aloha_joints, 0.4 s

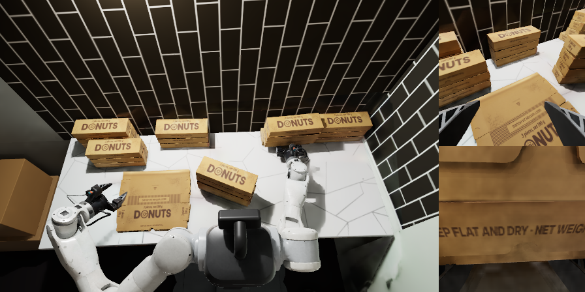R joints -71 -84 106 -66 -8 16 19, 626 -315 27, 92 4 -39, 4 -100 0, 80. L joints 152 -43 -171 -101 -39 27 -74, 261 502 277, 71 -40 -57, -49 -87 1, 80. Camera -141 44 1348, 50 2 -87, 0 -100 -2
[2.658, -0.745, -2.982, -1.755, -0.677, 0.468, -1.290, 1.00, -1.242, -1.470, 1.849, -1.155, -0.134, 0.281, 0.327, 1.00]

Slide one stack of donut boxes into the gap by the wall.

[2.662, -0.745, -2.983, -1.755, -0.680, 0.466, -1.288, 1.00, -1.264, -1.472, 1.851, -1.199, -0.133, 0.297, 0.331, 1.00]
